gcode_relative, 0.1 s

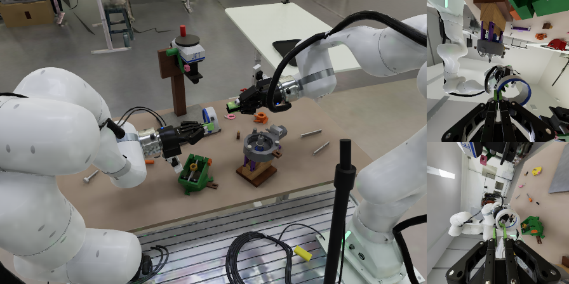R 372 -52 258, -4 99 -14, 30 -12 -95, 18. L 338 28 227, 6 -100 8, 97 4 -23, 6. Camera -397 231 834, 72 -21 -66, -28 -96 0

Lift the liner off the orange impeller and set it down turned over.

T1 G91 G1 X0.3 Y-8.5 Z-3.0 A-2.0 B0.7 C-0.3 S18.9
T2 G91 G1 X0.5 Y-0.6 Z-1.9 A0.8 B-0.3 C-0.4 S0.0
